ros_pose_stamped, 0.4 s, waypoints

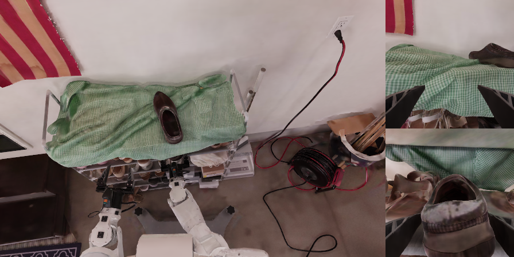R 533 26 40, 98 13 -14, 14 -99 8, 87. L 368 231 283, 100 -9 2, -10 -99 3, 88. Camera 54 -48 1237, 46 -2 -89, -2 -100 1
right_pose: {position: {x: 0.5326, y: 0.0263, z: 0.0397}, orientation: {x: -0.752, y: -0.079, z: -0.654, w: 0.017}}
right_gripper: {position: 0.0870}
left_pose: {position: {x: 0.3677, y: 0.2308, z: 0.2827}, orientation: {x: 0.698, y: -0.021, z: 0.714, w: 0.046}}
left_gripper: {position: 0.0876}

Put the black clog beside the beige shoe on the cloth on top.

right_pose: {position: {x: 0.5546, y: 0.0280, z: 0.0378}, orientation: {x: -0.751, y: -0.085, z: -0.655, w: 0.016}}
right_gripper: {position: 0.0471}
